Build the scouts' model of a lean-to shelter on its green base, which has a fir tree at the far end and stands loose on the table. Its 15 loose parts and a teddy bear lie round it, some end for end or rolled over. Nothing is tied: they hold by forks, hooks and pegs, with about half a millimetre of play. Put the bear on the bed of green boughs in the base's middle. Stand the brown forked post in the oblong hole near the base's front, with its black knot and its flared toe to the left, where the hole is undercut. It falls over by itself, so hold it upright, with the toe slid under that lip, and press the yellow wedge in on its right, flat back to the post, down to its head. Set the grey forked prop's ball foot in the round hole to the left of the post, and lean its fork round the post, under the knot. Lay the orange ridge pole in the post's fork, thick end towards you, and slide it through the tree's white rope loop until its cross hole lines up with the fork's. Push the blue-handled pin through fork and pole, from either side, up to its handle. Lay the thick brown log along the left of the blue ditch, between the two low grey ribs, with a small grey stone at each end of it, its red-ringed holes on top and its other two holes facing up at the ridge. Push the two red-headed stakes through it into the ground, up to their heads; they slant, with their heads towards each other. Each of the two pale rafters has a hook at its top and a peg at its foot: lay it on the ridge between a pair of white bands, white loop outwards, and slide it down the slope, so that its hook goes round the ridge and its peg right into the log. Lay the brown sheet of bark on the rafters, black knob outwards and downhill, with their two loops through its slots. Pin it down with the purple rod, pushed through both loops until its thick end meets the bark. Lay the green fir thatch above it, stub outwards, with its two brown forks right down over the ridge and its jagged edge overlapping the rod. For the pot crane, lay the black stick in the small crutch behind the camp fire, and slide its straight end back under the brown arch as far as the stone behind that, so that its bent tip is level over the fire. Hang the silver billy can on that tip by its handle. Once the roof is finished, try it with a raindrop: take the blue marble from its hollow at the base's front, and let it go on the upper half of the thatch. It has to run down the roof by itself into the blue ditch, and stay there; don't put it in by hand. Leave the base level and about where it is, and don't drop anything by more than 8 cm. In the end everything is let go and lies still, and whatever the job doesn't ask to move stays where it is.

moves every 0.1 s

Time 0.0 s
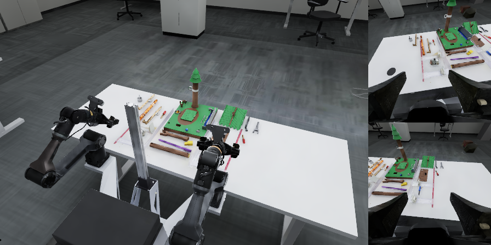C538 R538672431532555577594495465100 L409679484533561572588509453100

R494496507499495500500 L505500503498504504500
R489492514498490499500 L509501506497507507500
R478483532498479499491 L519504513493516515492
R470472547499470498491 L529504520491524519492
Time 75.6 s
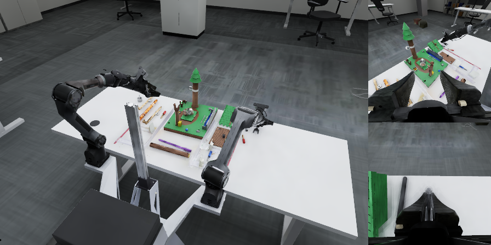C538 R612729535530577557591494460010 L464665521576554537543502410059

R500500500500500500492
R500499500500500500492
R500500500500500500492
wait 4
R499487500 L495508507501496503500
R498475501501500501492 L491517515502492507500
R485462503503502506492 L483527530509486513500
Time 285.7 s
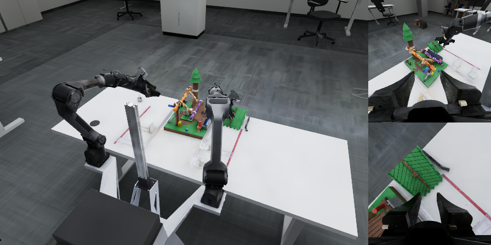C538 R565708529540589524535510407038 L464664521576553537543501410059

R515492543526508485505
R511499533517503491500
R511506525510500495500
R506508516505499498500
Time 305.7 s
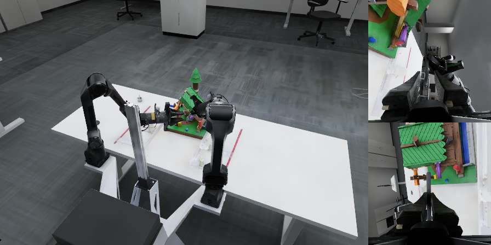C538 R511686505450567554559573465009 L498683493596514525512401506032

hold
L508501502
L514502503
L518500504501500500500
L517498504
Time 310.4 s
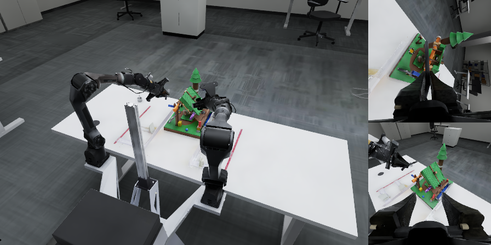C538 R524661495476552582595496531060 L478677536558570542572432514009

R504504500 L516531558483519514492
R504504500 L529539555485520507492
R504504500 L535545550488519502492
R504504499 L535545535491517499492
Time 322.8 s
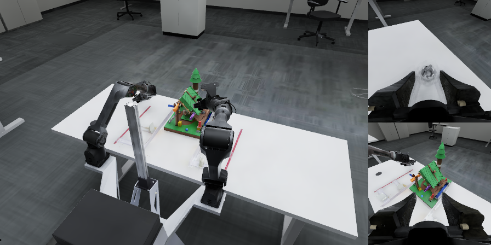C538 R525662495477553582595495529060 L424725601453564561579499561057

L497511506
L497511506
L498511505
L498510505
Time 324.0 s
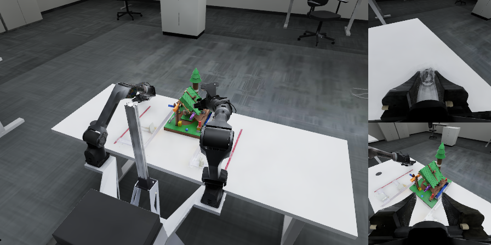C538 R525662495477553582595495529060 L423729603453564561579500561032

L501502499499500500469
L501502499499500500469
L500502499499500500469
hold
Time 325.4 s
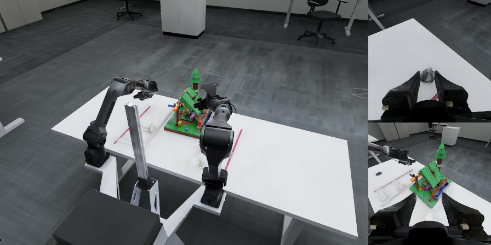C538 R525662495477553582595495529060 L432717589459570559586508550032

L532480429488518505490
L516490429483518505490
L504499430477519506490
L493510435470521504490
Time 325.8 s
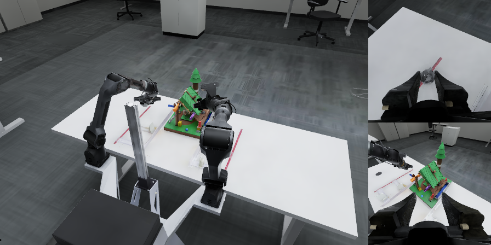C538 R525662495477553582595495529060 L437715564466579550593523528032

L490517439466523502490
L494518446466526496490
L498517451467528492490
L505511462473528487490
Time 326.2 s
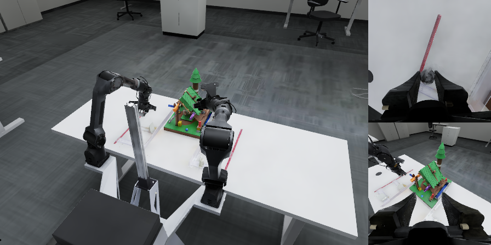C538 R525662495477553582595495529060 L434720545478595522597524492032

L511507470479527483490
L517501480486527479490
L521497486491527476490
L528490495498529473490
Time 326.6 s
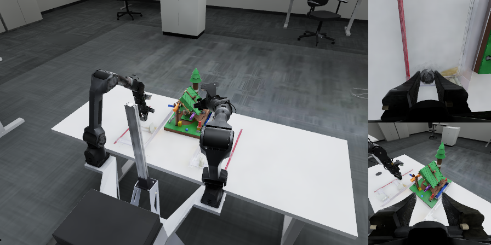C538 R525662495477553582595495529060 L438722538505600504592497461032

L532486501503529471490
L537481511511529471490
L539478519516529471490
L546478525522529473490
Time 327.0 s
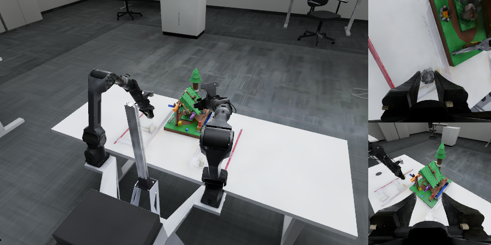C538 R525662495478553582595495529060 L450717540539592504569474432032

L551480528526528474490
L563487529528528478490
L571493527528527480490
L571498521527524484490
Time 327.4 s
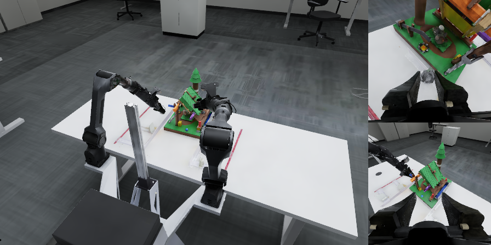C538 R525662495477553582595495529060 L470716549564576512537483409032

L566500515525522486490
L550500511520515490490
L537499509516510493490
L520498506509505496490
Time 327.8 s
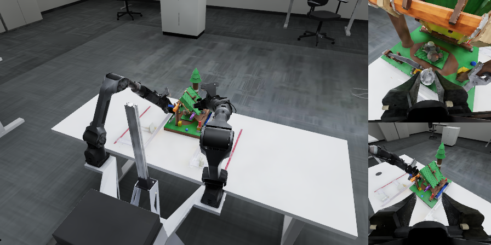C538 R525662495477553582595495529060 L486718552574566513518499402032

L509497504505502498490
L503496503
L502496503
L501496503
L501496503
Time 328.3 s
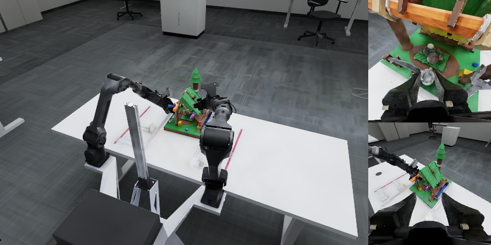C538 R525662495478553582595495529060 L488718553575565514517501401032

L501497502
L501498501
L500498501
L500498501
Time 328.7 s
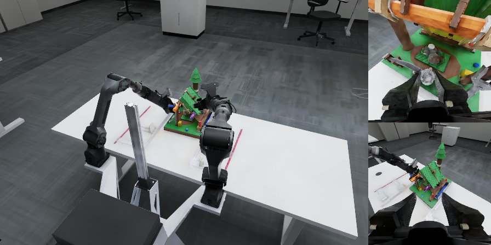C538 R525662495478553582595495529060 L488717553575565514518501402032

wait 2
L499498504
L498498508500499500490
L499498510
L500502509
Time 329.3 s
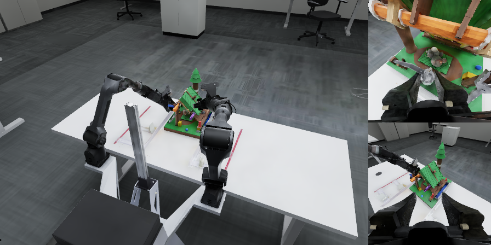C538 R525662495478553582595495529060 L488715556576563516519503402032

L501504508
L501505508
L500505505
L500504504
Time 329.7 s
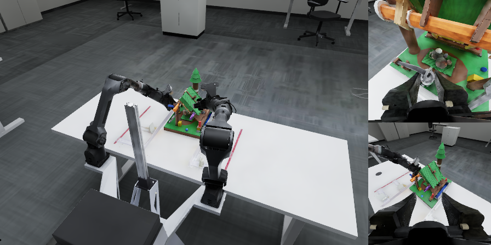C538 R525662495478553582595495529060 L489716559575564517519503402032

L500504504
L500504504
L500507502
L499510500
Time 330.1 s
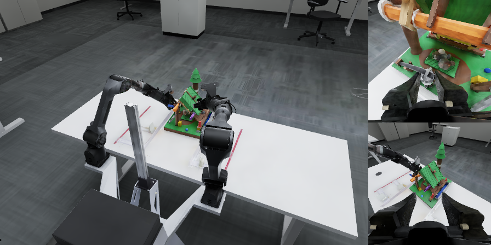C538 R525662495478553582595495529060 L490716561575564517520503402032

L499510499
L499507498
L499505499
L499504498
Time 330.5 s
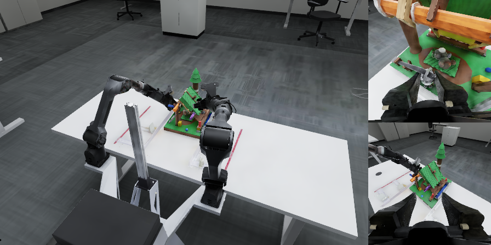C538 R525662495478553582595495529060 L490717561575564516519502402032

L498504498
L498504498
L498503499
L499502499
hold
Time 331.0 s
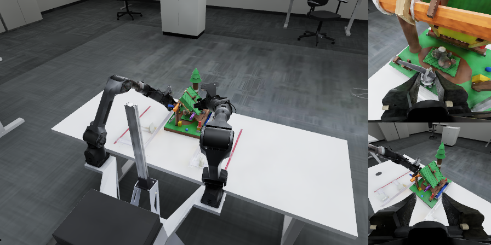C538 R525662495478553582595495529060 L490718561575564515519501402032

hold
hold
hold
hold
R498510501495501501500
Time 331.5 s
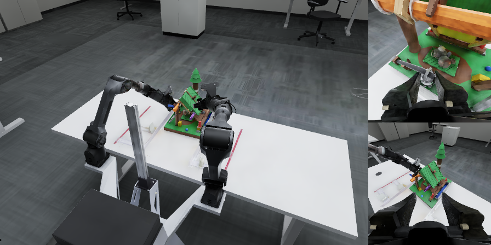C538 R525662495477553581596496529060 L490718561575564515518502402032

R495520502490501502500 L499500500
R492538504481504502500 L499499500500500500517
R491550505474506502500 L500499500500500500517
R492554507473510500494 L491492497500500500515
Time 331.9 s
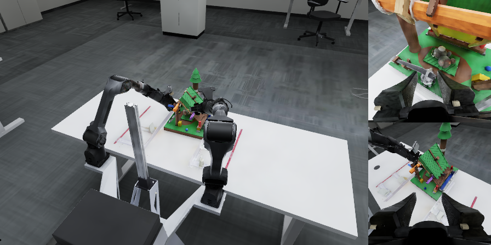C538 R522676495478570568596505526059 L489718561575564515518502402047

R494554509474512498494 L483485495
R494548512480513495493 L472470491
R494542515484514493500 L466458488500499499500
R490536519490514493495 L468442480501498498500
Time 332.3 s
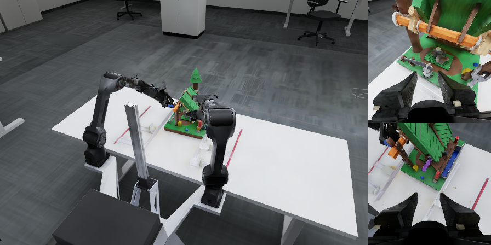C538 R519694498491587548599504511051 L481708559575564516519503402048

R487532522494513492500 L471430473500497497500
R479528526499511494495 L472426463500496497500
R473525527503509495500 L471427458500496497500
R473522528506507497500 L468435451499495498505
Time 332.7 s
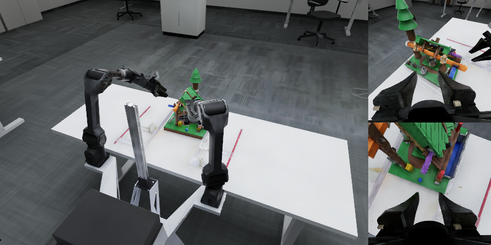C538 R512705504504589545600496499046 L472682548577560521522505403049

R476520528507507499500 L466441447499494498505
R481517523506503500500 L467453447499494499500
R486515518504500500500 L469463449499494500500
R489510512502498500500 L484479456499491498505
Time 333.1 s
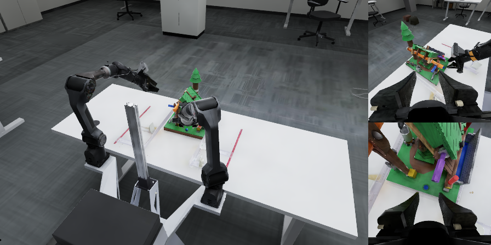C538 R506713510507587548600495495046 L462664531577558526528506404053

R491505509 L497490462498489495505
R493500506 L507502473498487493505
R496498504 L512507483498486493500
R497497504 L509505494499489494500
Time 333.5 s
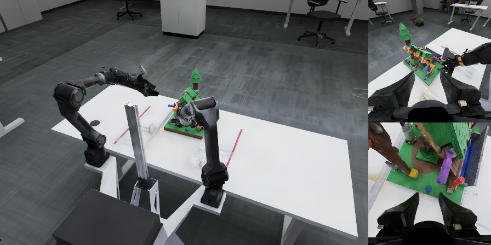C538 R505714511507587548600494496046 L464664521577555533538503407059

R498497503 L504502500499493496500
R498497503 L501499502500496497500
R498496503 L500499501499497498500
R498497503 L500500501499497498500
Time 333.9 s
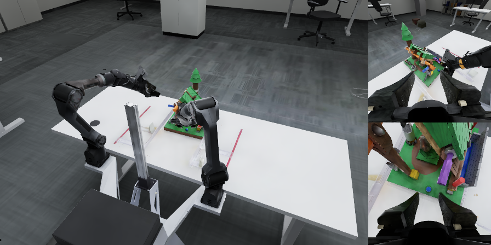C538 R504714512507587549600494496046 L464664521576554535541502409059

R499497502 L500500501500497499500
hold
hold
hold
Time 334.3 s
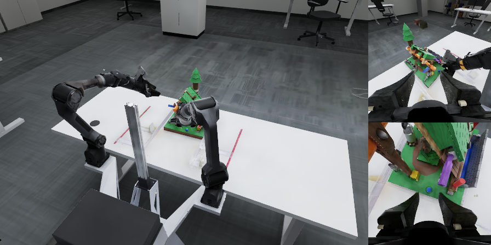C538 R504714512506587549600495496046 L464664521576553537543502410059

hold
hold
R501507505
R501512508501500501500
R502516510
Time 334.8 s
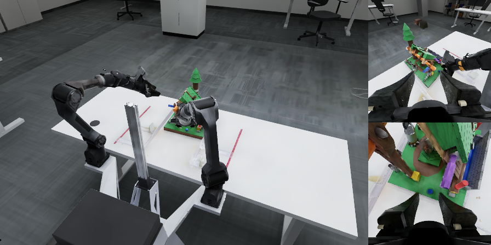C538 R503716513506587550600495497046 L464664521576553537543501410059

R504515508
R505513507
R504511506
R504510506
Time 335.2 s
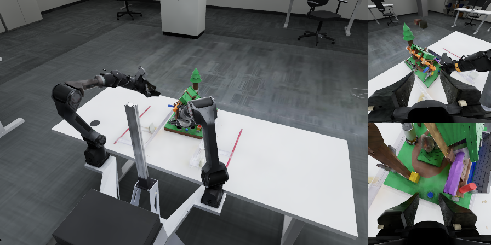C538 R503719515505586550600495498046 L464664521576553537543501410059

R504509506
R505507504
R505507503
R505507503
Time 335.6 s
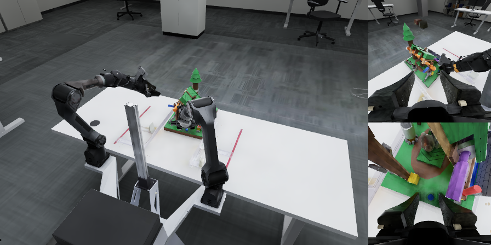C538 R503721517505586550600496498046 L464664521576553537543501410059

R505506503500501499478
R505504502499501499478
R505503501499501499489
R505502500
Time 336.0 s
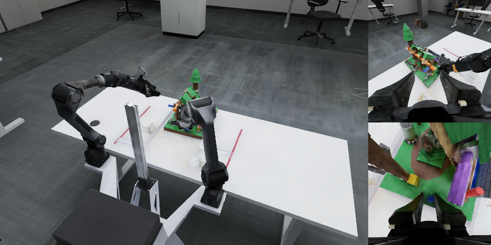C538 R503722517505586550600496498024 L464664521576553537543501410059

R505503500
R505503500
R505502500499501500486
R504502499500501500486
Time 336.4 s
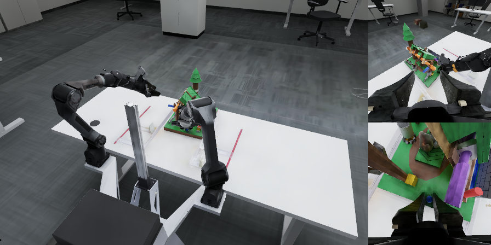C538 R504722518506586550600495497016 L464664521576553537543501410059

R502501499500500500493
hold
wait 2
R500501499500499500506
hold
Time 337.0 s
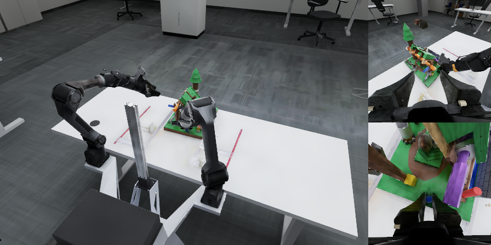C538 R504722518506586550600495497014 L464664521576553537543501410059

hold
hold
hold
hold
R500490499
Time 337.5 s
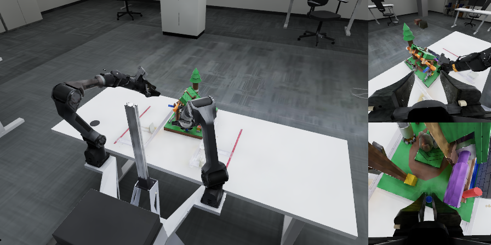C538 R504722518505586550600495498014 L464664521576553537543501410059

R500479499
R490464499500497499500
R481452499501494499500
R471448498501489500500
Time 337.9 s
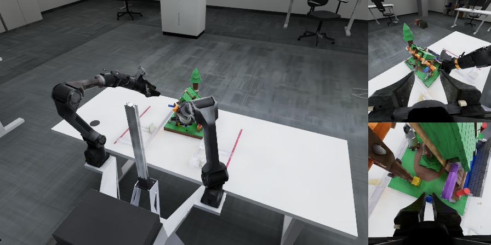C538 R502713517504587550600495501014 L464664521576553537543501410059

R464449496500485501500
R480452499499486503500
R498454502497488505500
R521452509498490509500
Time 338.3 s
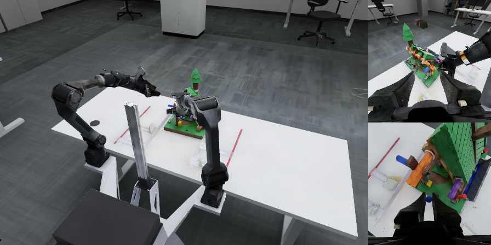C538 R497699518493587548599499515014 L464664521576553537543501410059

R536449514500491512500
R535449520505488515500
R528451524509485516500
R527461535514483517500
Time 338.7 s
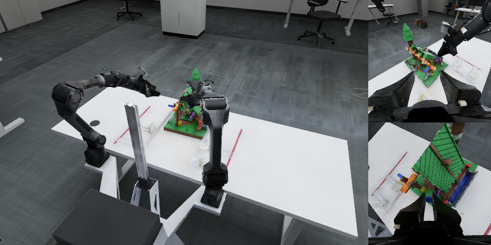C538 R511685525475583550596514526014 L464664521576553537543501410059

R529471544518482518500
R514482542518482515500
R496486536518482513500
R481492524513487508500
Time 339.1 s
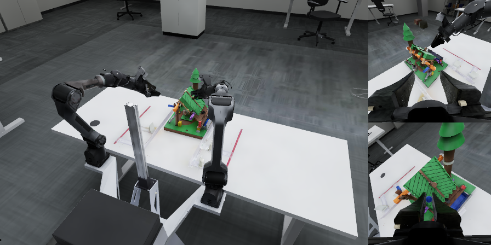C538 R518682539455568558588522542014 L464664521576553537543501410059

R476498515509491505500
R479499508505494503500
R483498505504496502500
R487495503503497502500
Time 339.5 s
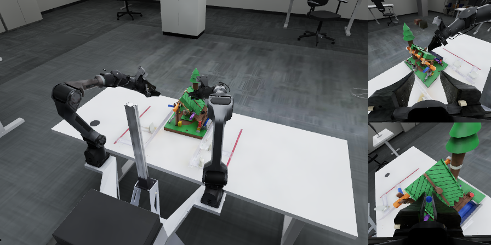C538 R513684541450564558585523548014 L464664521576553537543501410059

R490493503503498501500
R493493502
R494494502
R493494502
R493493502
R495494502
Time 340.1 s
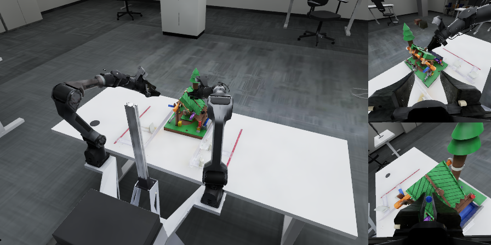C538 R512684541449564558584523549014 L464664521576553537543501410059

R496495501
R498496501
R499498500
hold
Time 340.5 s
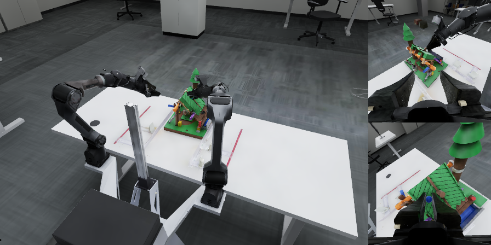C538 R512683542449563559584522549014 L464664521576553537543501410059

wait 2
R497502501
R495505502
R493507503
R493509504
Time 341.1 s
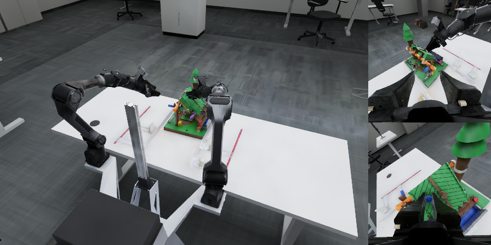C538 R510684542448562558584522550014 L464664521576553537543501410059

R496507503
R499505502
R501503501499501500519
R502502501499501500519
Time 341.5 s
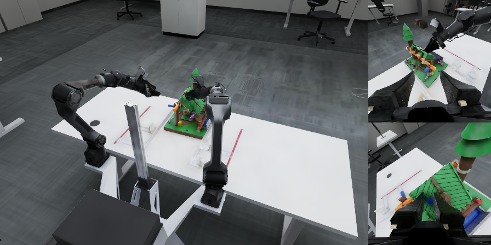C538 R508685542448562558583522551026 L464664521576553537543501410059

R502502501499501500511
R502502500
R502501500
hold
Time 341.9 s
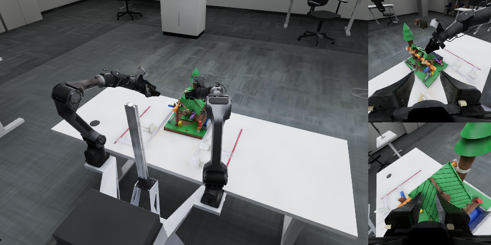C538 R508685543448563558583523550032 L464664521576553537543501410059

R508494493
R515487487
R521485479498502498500
R523486474495503498500
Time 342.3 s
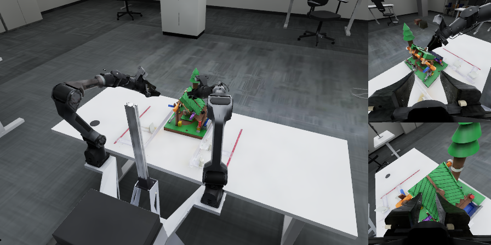C538 R513682540451564559585521548032 L464664521576553537543501410059

R523505469487509493508
R525524466480514489508
R533533466479523484514
R540533468482530480510
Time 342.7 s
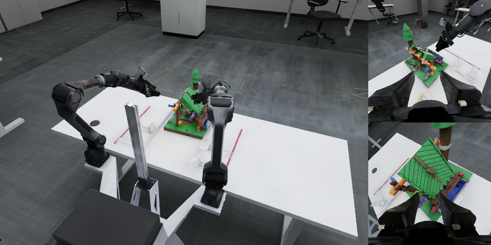C538 R523688529470580552595517528046 L464664521576553537543501410059

R540519475491531480513
R538507481499529482509
R528496489505521486508
R519491494508515490500
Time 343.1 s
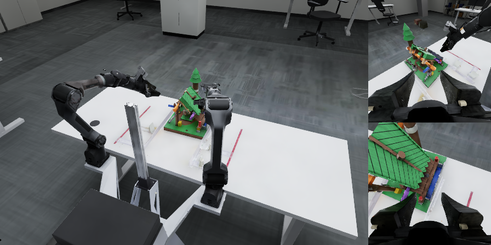C538 R533692522502585552600499498059 L464664521576553537543501410059

R510492497506507494500
R504494498504503498500
R500497499
R499498499
